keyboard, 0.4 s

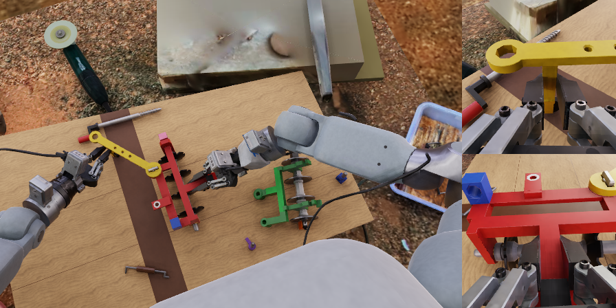R -96 1009 254, -81 50 -31, -35 0 94, 18. L -310 1026 362, 45 45 77, 86 2 -51, 12. Camera 1213, 0 95 32, 100 0 0

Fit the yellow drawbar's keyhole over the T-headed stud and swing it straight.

R> w1 x18 L> a9 f1 s26 q12 x12
